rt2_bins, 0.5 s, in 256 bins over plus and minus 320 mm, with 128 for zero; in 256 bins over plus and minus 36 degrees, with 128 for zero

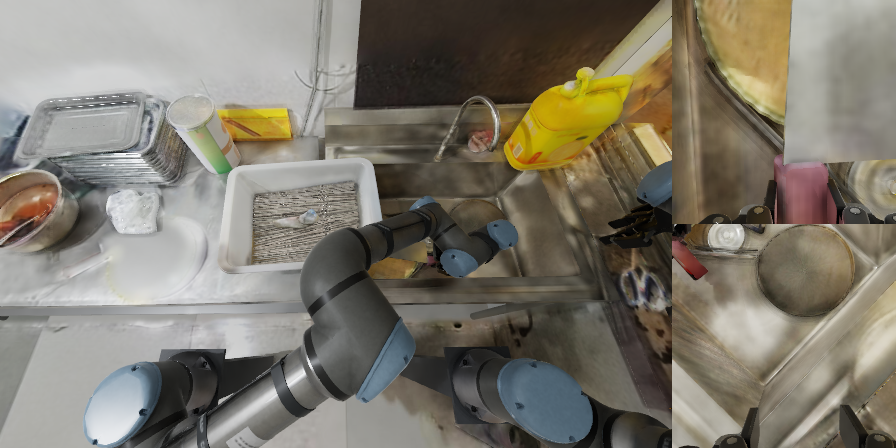R 340 -699 131, 12 12 -99, 71 -71 0, 57. L 359 -355 -162, 7 22 -97, 99 -9 5, 35. Camera 80 -8 757, 42 0 -91, -1 -100 -1

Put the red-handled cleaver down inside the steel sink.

0 128 128 128 128 128 128 87 128 128 124 128 128 129 113
